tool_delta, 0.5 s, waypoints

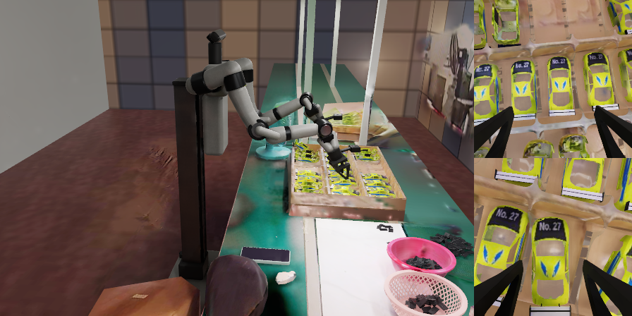R 476 733 1794, 44 90 4, 11 -1 -99, 65. L 467 659 2053, 53 84 -13, -22 0 -97, 89. Base. Camera 843, 0 34 94, 100 0 0

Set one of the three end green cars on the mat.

R482496533500499499501 L500500500 B500500500
